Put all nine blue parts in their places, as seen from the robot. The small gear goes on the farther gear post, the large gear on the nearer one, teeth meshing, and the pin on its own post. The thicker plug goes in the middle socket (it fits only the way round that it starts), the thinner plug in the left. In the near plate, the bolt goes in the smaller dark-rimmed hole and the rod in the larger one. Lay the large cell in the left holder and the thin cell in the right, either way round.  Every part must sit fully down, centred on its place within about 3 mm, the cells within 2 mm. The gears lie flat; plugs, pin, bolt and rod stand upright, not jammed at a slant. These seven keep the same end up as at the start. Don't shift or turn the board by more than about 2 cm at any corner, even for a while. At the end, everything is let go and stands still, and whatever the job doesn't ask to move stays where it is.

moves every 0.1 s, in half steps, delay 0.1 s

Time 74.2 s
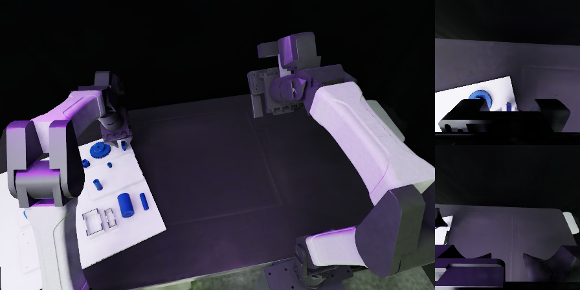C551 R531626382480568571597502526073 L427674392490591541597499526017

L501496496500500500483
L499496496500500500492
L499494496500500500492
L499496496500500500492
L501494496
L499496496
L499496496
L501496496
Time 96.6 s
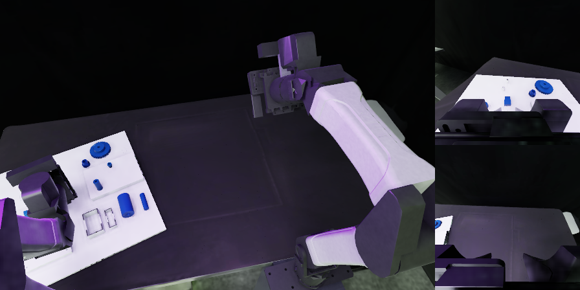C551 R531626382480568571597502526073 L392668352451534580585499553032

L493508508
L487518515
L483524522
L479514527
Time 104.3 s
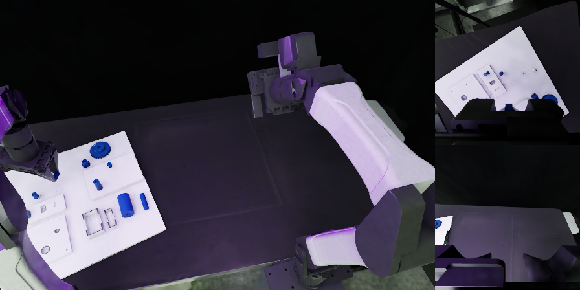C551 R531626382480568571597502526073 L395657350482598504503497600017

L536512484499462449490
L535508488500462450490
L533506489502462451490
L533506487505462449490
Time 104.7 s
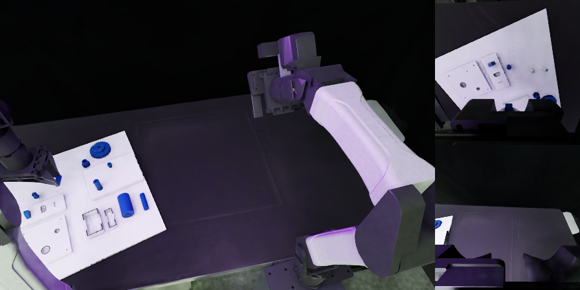C551 R531626382480568571597502526073 L397657349502600505484495599017

L536508486505462449490
L538508486507462450490
L536502492511464451490
L533518495510474466490
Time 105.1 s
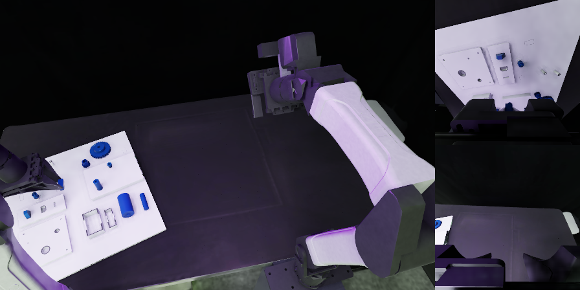C551 R531626382480568571597502526073 L400660346522597509465499594017

L525528499509484478490
L520534502507492490490
L510518507507494496490
L505516510507496498490
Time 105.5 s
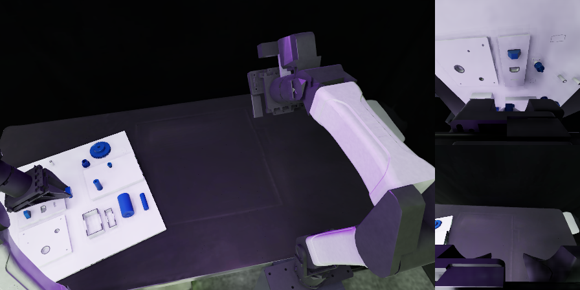C551 R531626382480568571597502526073 L403666344529595512459501591017

L503516509507496498490
L507518504505498497490
L508520500
L508518500
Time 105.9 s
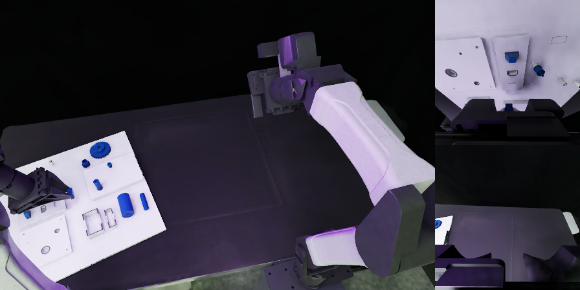C551 R531626382480568571597502526073 L402669345528595515459498591017

L508518500
L509522498500498494490
L511524497498498493490
L511520497498498493490
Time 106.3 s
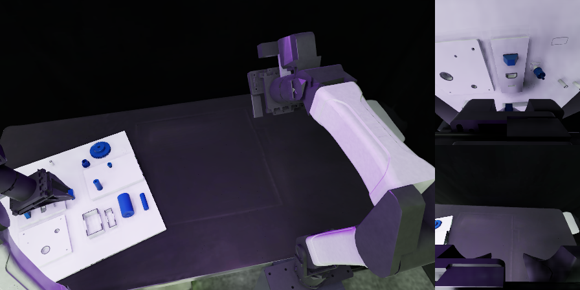C551 R531626382480568571597502526073 L402670345527595516459496591017

L511516497498498493490
L511512497496498493490
L512510495497498491490
L512510495497498491490
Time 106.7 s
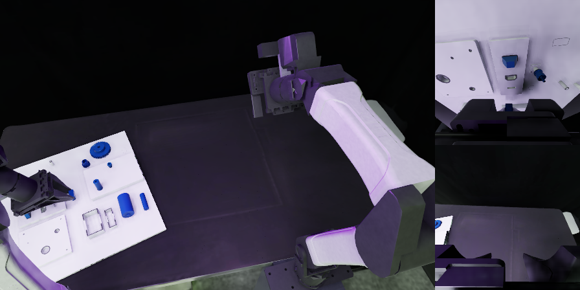C551 R531626382480568571597502526073 L402671346526595516459496591017

L512508495497498491490
L512508495496498493490
L508504494
L506502495
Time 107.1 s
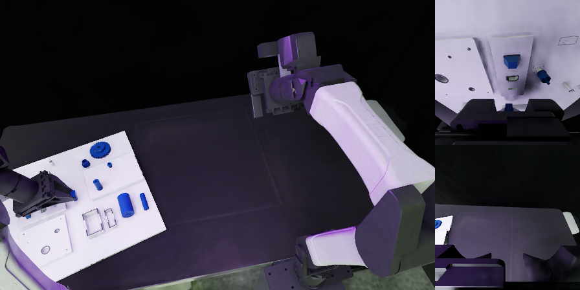C551 R531626382480568571597502526073 L403672346529594516458498591017

L503500497
L503500497
hold
hold
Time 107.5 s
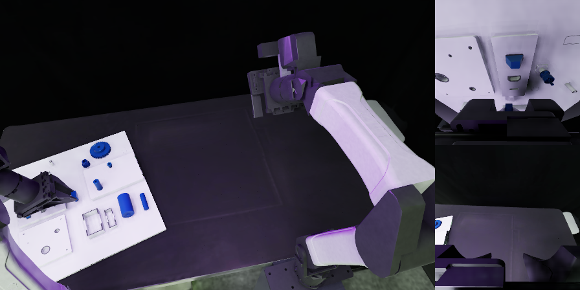C551 R531626382480568571597502526073 L403672345530594515458499591017

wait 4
L498504499
L500506500
L500510500
L499512502
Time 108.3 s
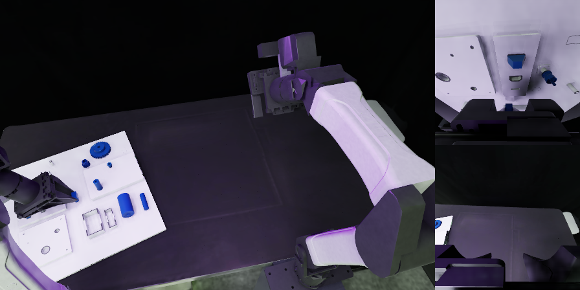C551 R531626382480568571597502526073 L404673345531594515458500591017

L497512503
L496512507
L494512507
L496512507
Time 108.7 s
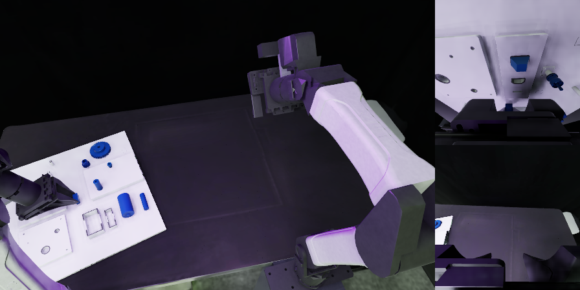C551 R531626382480568571597502526073 L404674344531594514458501591017

L496510507
L496506507
L496504507
L496502505
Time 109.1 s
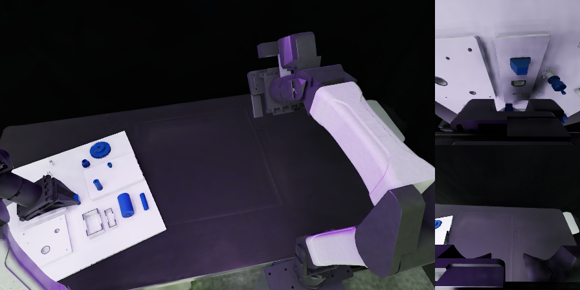C551 R531626382480568571597502526073 L404675344531594514458501591017

L496502505
L496502505
L497500503
L497500503
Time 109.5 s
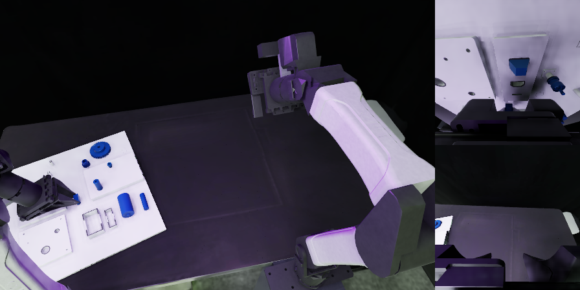C551 R531626382480568571597502526073 L404675345531594514457500591017

hold
hold
hold
L499500502502502501517
L500498500500500500517
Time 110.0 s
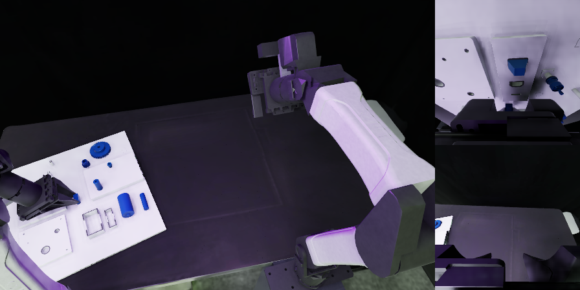C551 R531626382480568571597502526073 L404675345530594515457499591018

L497480503501500502515
L496464505501500502500
L500446500500500500500
L503428497498500499500
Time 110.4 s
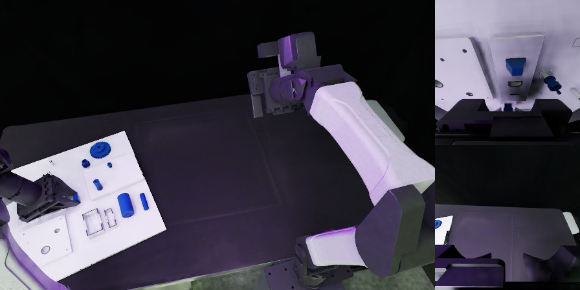C551 R531626382480568571597502526073 L403674346530594515458499591032

L506424493497508503500
L508424488496516507500
L508442486493528515500
L505460483492538519500
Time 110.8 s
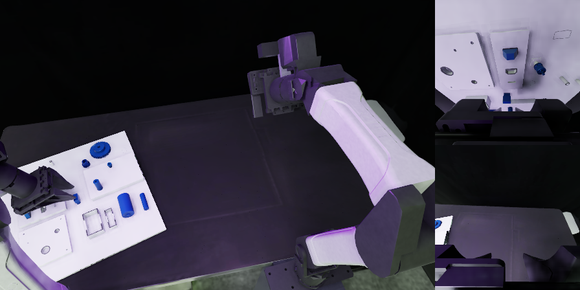C551 R531626382480568571597502526073 L404667346529595513462499593032

L503472482493544523500
L499480481493548525500
L495488482492548527500
L493492481492548527500
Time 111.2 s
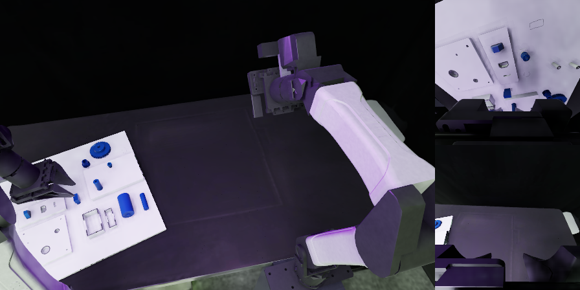C551 R531626382480568571597502526073 L405664346521598506483498599032

L493494483494550527500
L491494483494550527500
L490490484496550526500
L489484488500550527500
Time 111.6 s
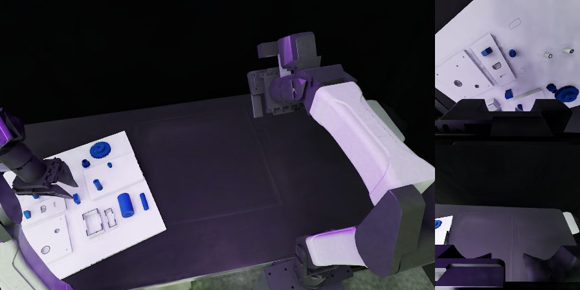C551 R531626382480568571597502526073 L406665345511599500507499600032

L486480492504550528500
L485476495508550530500
L485474495512550531500
L487474494512550529500
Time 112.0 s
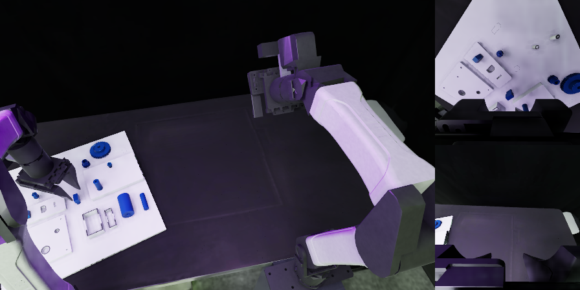C551 R531626382480568571597502526073 L407665344500600500531499595032

L488478492512550529500
L487482494513550527500
L487482494515550527500
L486482498517550528500
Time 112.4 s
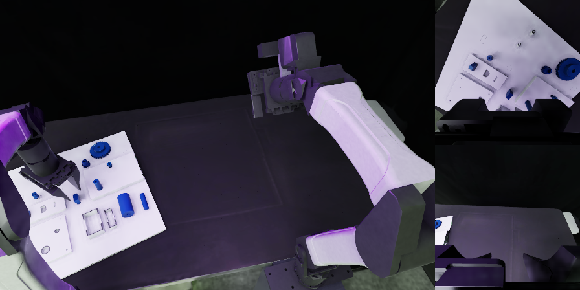C551 R531626382480568571597502526073 L407665343491599507553499585032

L487480500519550527500
L486480504520550525500
L486480506520550523500
L488480507522550523500
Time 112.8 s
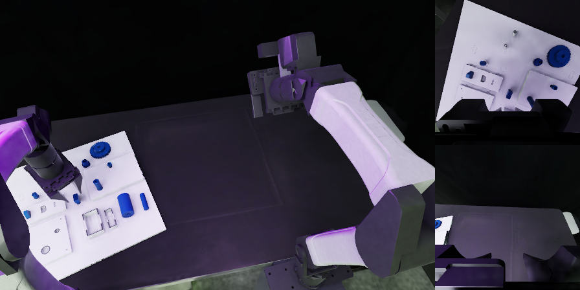C551 R531626382480568571597502526073 L407665342485597517571498570032

L489486507523550521500
L491490508525550522500
L493494508522542517500
L495496509517532512500
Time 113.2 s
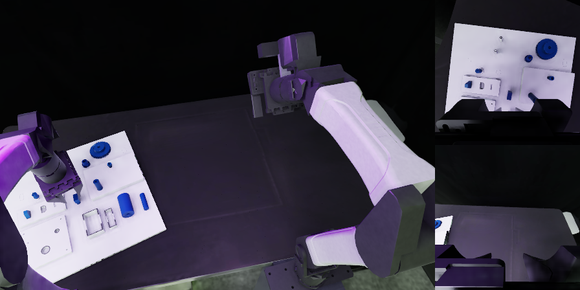C551 R531626382480568571597502526073 L407666341482594529585500553032

L499494510516524509500
L502496509515520507500
L503496505513518506500
L502490507510514503500
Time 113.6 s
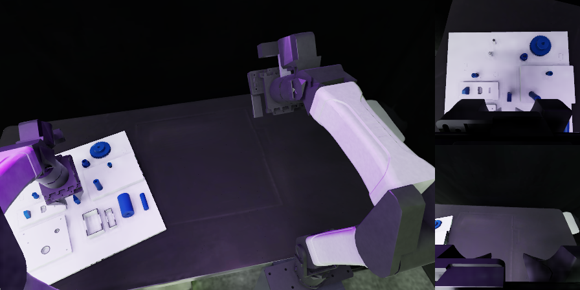C551 R531626382480568571597502526073 L407668340482592535589500545032

L502486509508510502500
L502482509508506502500
L501484504506504502500
L501484502504504501500
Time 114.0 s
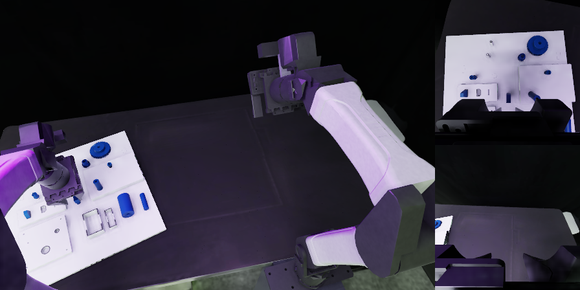C551 R531626382480568571597502526073 L407668341482591537590500543032

L502484501
L502486501
L502490501
L502494499
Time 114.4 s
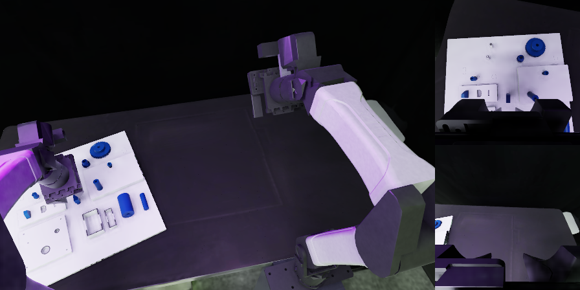C551 R531626382480568571597502526073 L407667342482590539591500542032

hold
hold
hold
hold
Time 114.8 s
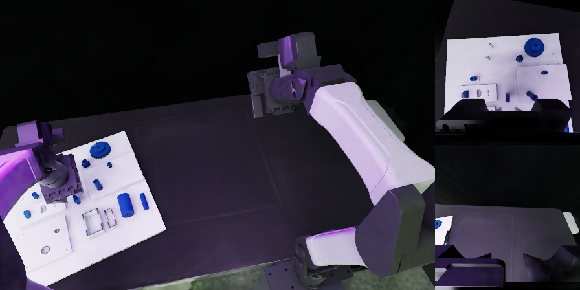C551 R531626382480568571597502526073 L407667341483591538591500541032

hold
hold
L499498504
L499498504
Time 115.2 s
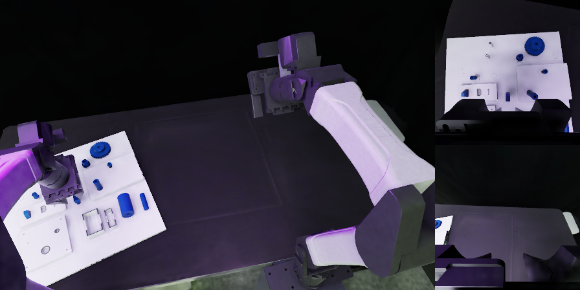C551 R531626382480568571597502526073 L407666341483591538591500541032

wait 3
L492510512
L486518519
L485520521
L485528521
L489530516
L487528515
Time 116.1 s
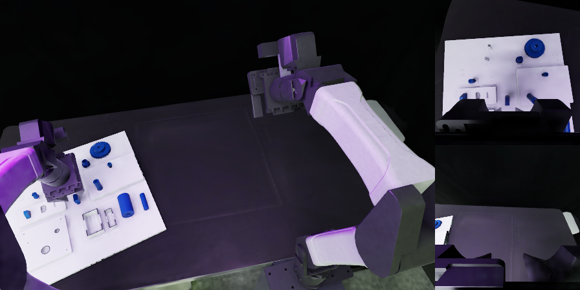C551 R531626382480568571597502526073 L407668344483591538591500541032

L488528513
L488530511
L489532509
L490530505
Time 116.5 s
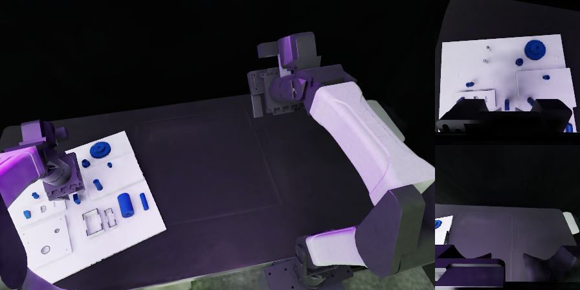C551 R531626382480568571597502526073 L406670346483590539592500540032

L491528502
L492526500
L493526496
L495526494
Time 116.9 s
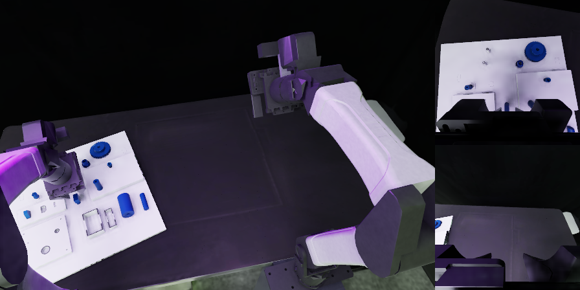C551 R531626382480568571597502526073 L405671347483590540592500540032

L496526493
L496526493
L497526491
L497524491
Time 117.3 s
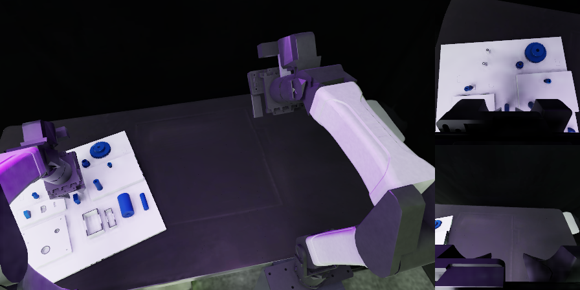C551 R531626382480568571597502526073 L405672347483590540591500541032

L498516491
L499506496
hold
hold
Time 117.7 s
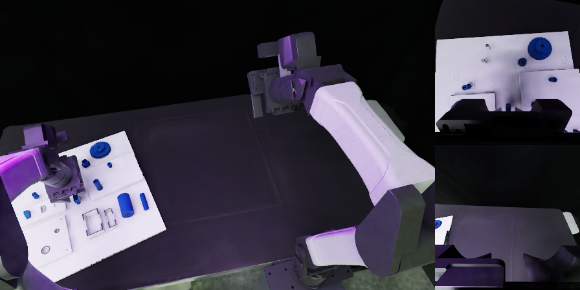C551 R531626382480568571597502526073 L405674346483591538591500541032

hold
hold
L500498500500500500468
L500498500500500500468
